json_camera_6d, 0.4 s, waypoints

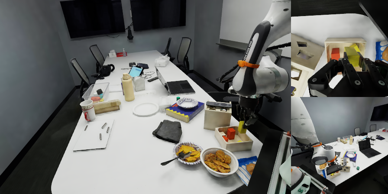R 496 139 777, 11 90 42, 0 42 -91, 28. Camera 630, -10 -90 -43
{"arm": {"position": [0.496, 0.139, 0.777], "rotation": [0.994, -0.099, -0.050, -0.004, 0.422, -0.906], "gripper": 0.028}}

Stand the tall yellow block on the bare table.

{"arm": {"position": [0.361, 0.142, 0.777], "rotation": [0.989, -0.054, -0.137, -0.100, 0.429, -0.898], "gripper": 0.000}}
